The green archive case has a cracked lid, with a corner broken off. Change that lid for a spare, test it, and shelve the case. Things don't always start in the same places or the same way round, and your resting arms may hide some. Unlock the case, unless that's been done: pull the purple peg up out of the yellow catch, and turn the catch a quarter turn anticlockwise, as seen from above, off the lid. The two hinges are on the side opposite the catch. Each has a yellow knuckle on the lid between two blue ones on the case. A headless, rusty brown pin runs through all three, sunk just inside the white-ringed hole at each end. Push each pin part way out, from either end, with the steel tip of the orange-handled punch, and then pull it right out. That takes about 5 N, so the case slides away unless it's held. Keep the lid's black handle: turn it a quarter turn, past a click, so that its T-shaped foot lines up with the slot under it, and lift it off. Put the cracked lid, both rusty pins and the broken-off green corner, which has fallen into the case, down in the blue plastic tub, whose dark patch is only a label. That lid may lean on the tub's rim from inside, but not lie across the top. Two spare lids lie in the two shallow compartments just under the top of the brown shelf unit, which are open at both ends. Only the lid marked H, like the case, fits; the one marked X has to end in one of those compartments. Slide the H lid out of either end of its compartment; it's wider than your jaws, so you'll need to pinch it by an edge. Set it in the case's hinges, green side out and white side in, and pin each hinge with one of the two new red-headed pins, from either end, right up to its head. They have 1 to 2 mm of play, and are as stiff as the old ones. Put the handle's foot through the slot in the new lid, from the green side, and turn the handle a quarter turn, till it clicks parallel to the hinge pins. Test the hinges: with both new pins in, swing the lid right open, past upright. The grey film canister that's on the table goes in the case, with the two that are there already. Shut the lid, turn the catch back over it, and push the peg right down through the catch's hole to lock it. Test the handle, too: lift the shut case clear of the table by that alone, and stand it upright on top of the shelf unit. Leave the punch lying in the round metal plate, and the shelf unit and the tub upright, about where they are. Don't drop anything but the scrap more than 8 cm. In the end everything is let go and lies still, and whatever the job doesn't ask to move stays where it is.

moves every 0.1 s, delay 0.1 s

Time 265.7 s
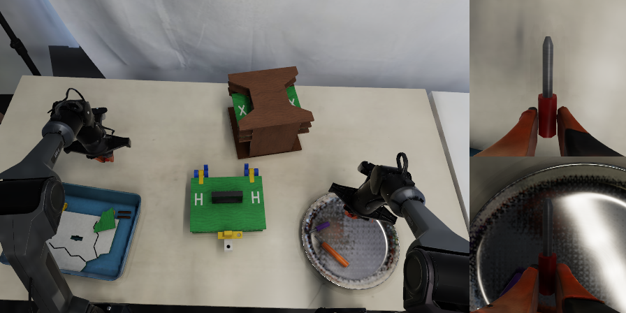C563 R581707316500600504586502450012 L416708355500600503600500509012

R484500513500473500490 L527497494499526498490
R484500513500474500490 L527497493500526498490
R484500513500474500490 L526497492500526498490
R483501513501474500490 L527497492500525498490
R483501512501473500490 L527497493500525498490
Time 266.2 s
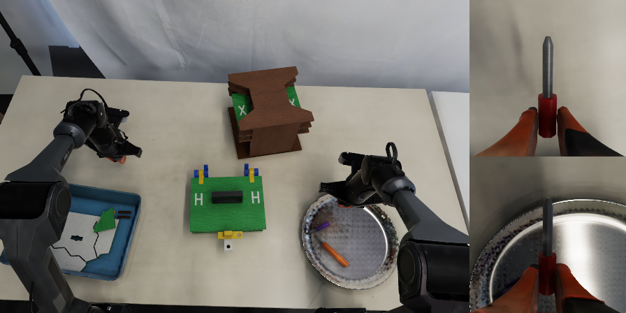C563 R576706323500600506599501483012 L425706353502600503597499474012

R483500512501473499490 L527497492499526499490
R482500512501473499490 L526497492499526499490
R482500512501474499490 L526497491500526499490
R482500512501474499490 L525497490500526498490
R481500512500474499490 L525497489500526498490
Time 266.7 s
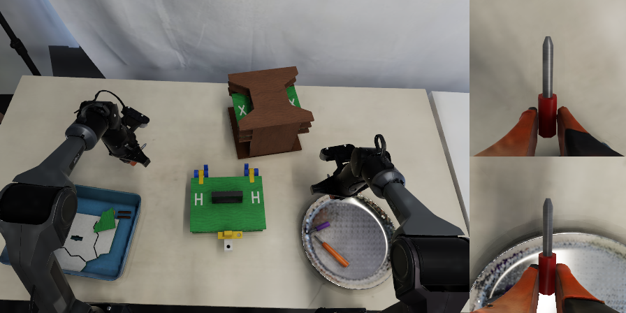C563 R570704328499600508598499519012 L434705352503600503582499442012

R480501511500474499490 L525497489499526498490
R480501510501474499490 L526498489500525498490
R480501510501474500490 L526498488500525498490
R480500510501473500490 L525498487500526498490
R479500510501473499490 L524497488500526499490
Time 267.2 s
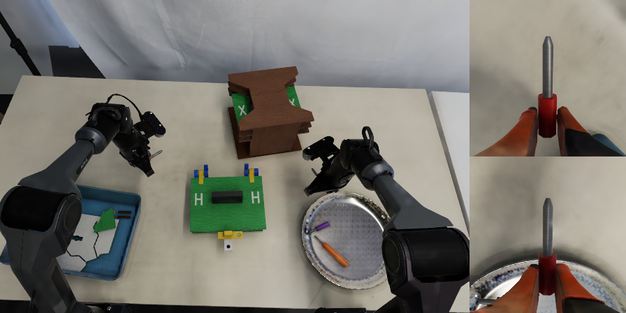C563 R564703334498599510586497552012 L443703349505600503557499418012

R479501509501473499490 L524497488500526499490
R478501509501474499490 L524497487500526499490
R478501508501474499490 L524498485499526498490
R478500508502474499490 L523498484499525498490
R478501507502474499490 L521499485499523498490
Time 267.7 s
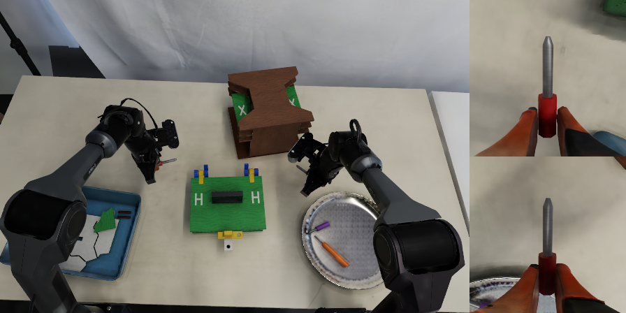C563 R557702338496599512562493578012 L451701346507600503525501403012

R477501507502474499490 L519499486499521499490
R477501507502474499490 L514500489499514499490
R476501506501474498490 L509501491498508499490
R476501506502474498490 L505501492498503499490
R476501505502474498490 L503502493
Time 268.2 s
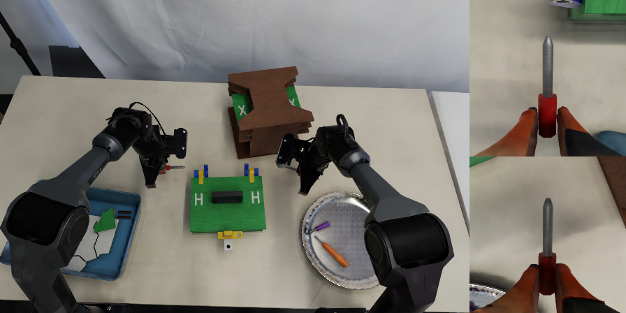C563 R549700342494599514531489594012 L456700343508600503504503400012

R477502504502475499490 L507506493
R478503504501478499490 L510510494
R483504502500484499490 L509509496
R486507500500490500490 L508510497
R488509499499494500490 L508512499
